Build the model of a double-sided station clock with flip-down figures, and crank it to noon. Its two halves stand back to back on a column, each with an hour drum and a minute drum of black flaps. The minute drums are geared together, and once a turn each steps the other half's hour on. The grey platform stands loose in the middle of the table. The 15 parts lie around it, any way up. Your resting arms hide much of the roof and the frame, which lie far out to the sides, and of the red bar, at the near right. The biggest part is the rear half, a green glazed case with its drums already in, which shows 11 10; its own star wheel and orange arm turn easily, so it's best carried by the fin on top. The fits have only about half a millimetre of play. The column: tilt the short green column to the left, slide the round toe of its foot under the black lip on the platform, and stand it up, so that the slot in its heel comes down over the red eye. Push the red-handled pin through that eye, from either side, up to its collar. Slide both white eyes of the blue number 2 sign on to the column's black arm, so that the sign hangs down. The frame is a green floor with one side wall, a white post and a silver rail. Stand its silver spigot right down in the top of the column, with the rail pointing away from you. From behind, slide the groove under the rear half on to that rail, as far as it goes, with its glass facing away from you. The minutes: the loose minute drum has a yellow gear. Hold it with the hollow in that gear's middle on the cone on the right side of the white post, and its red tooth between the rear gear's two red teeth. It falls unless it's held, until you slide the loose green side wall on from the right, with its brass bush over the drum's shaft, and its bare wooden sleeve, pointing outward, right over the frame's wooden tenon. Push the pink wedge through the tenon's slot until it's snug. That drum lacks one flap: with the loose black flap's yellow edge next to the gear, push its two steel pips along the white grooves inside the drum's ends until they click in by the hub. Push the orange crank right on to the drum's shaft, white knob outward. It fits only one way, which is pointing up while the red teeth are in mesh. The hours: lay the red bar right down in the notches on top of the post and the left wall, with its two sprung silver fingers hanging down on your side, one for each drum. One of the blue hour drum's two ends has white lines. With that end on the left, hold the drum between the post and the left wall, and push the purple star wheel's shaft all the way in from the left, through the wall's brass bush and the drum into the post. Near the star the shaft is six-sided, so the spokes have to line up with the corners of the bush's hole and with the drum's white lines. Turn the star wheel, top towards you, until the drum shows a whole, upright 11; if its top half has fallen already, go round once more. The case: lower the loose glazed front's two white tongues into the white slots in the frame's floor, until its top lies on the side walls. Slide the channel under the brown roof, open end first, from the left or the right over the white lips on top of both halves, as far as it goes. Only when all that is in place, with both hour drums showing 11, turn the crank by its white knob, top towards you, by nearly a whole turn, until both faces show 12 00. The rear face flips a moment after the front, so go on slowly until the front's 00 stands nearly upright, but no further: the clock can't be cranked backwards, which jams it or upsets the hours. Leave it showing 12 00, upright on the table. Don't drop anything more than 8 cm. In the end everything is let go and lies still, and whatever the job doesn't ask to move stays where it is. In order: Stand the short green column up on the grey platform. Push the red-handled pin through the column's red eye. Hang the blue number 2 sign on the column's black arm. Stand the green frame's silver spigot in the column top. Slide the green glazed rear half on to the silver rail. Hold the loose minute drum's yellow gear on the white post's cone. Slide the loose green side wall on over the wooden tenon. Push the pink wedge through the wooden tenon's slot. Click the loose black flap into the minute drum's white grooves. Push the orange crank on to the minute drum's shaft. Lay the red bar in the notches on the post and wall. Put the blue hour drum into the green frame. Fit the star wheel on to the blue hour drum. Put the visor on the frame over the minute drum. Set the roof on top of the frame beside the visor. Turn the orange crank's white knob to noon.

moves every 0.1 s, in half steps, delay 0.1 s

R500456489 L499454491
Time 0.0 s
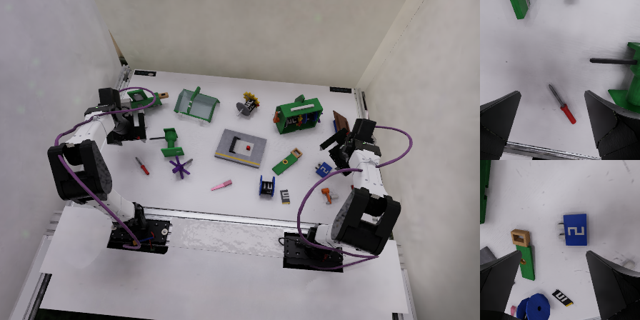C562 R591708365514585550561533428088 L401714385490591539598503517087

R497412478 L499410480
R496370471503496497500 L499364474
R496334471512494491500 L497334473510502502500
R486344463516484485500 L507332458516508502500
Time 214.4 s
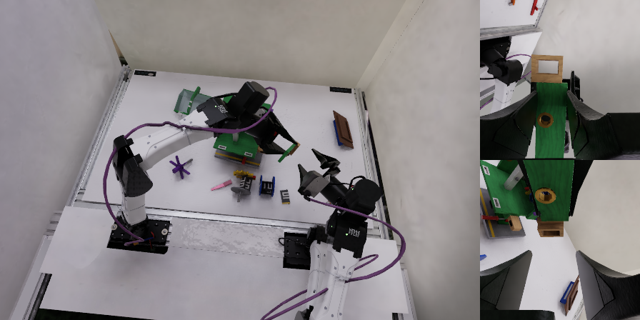C562 R552662340439504579552427544060 L544659345581558497553428545038

R497506497 L510508497
R499502497 L507510498
L504512499
L504514499
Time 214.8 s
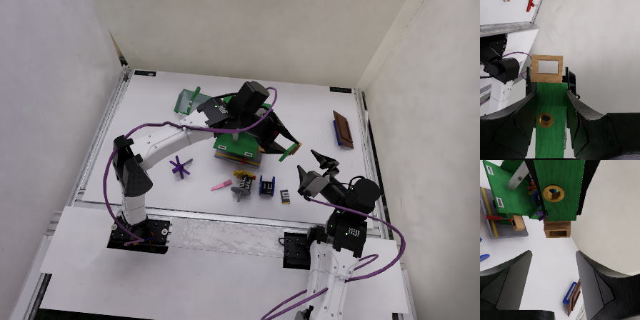C562 R551663339438504578552428545060 L544658345582557496552428546038

L504514499
L504514501
L504514501
L504512499
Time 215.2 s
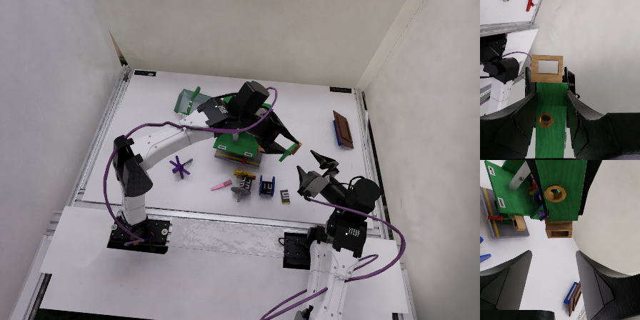C562 R551664339438505578552428546060 L544658345582557496552428546038

L503508499
hold
hold
hold
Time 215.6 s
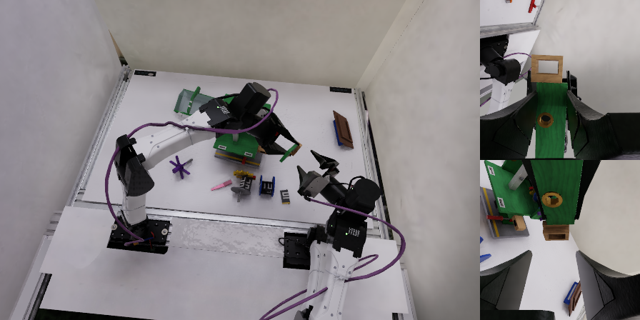C562 R551664339438505578552428546060 L545660345582557496553429546038

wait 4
R495496509505500498500
R491496518508502495500
R486496527508502495500
R490498535508506495500
R498500540506512496500
R505502538506514496500
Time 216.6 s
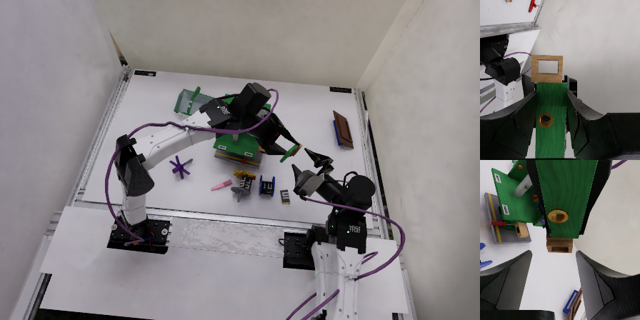C562 R547663341434505575549427548060 L545660345582557495553429546038

R507498534507514498500
R506498530509512499500
R502496529509510499500
R499496527507508498500
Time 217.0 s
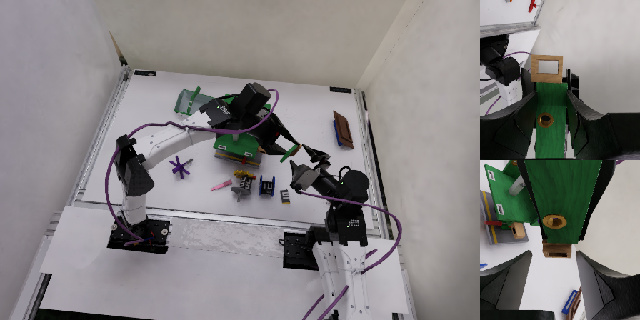C562 R546664344436506577549426546060 L545660345582557495553429546038

R500494523506508500500
R502494518506508500500
R507492511509508499500
R505490508508506501500
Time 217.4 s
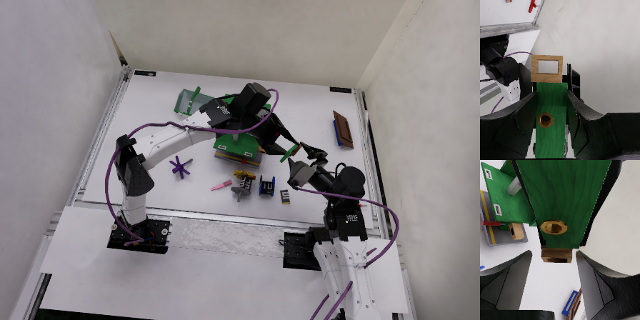C562 R545664347437506577549426546060 L545660345582558496553429546038

R504492506508504501500
R504492506508504501500
R502494505506504500500
R501496503
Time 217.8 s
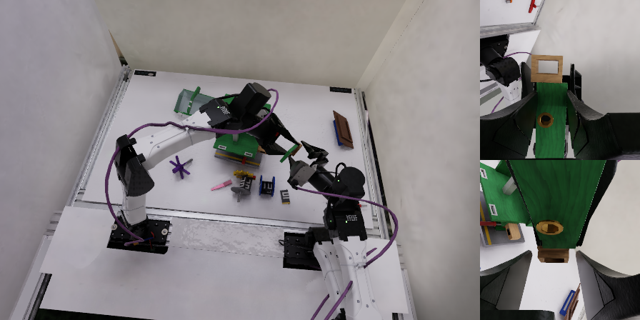C562 R545664348438505578550425544060 L545660345582558496553429546038

R500496500
hold
hold
hold
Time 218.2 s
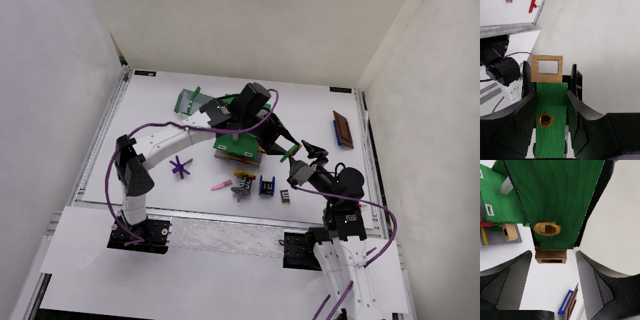C562 R546663348439504579550425542060 L545660345582558496553429546038

hold
hold
hold
R500502500500498500460
R500502500500498500460
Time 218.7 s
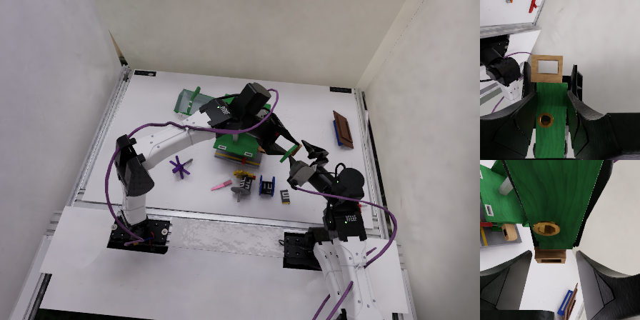C562 R546663348439503579550424542054 L545660345581558496553429546038

R498502499500498500460
R500498500500500500463
R500498500500500500463
R500498500500500500463
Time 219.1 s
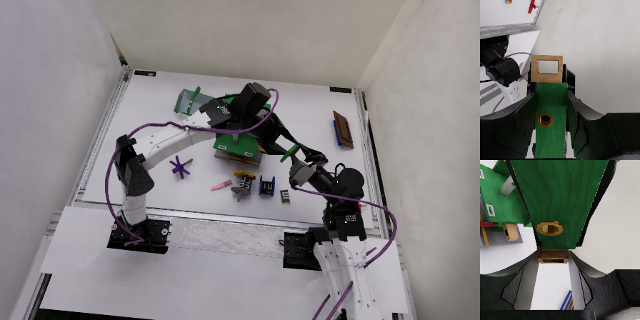C562 R545664348439504579550425542037 L545660345582558496553428546038

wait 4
L498500499500500500516
R500496500 L500500500500500500516
R500496500 L500500500500500500516
R500496500
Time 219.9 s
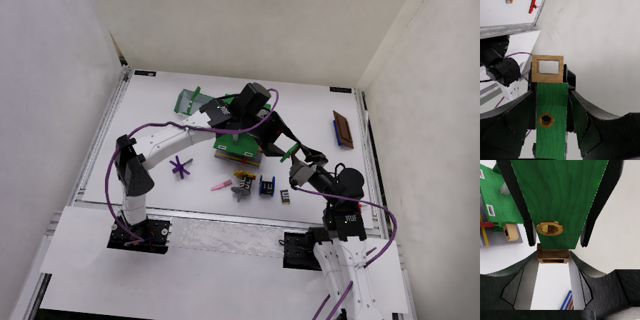C562 R545664348439504579550425543037 L545660345581558496553429546052

R501494498 L480484501
R501494498 L461470503
R501494498 L441458504
R501494498 L428448506
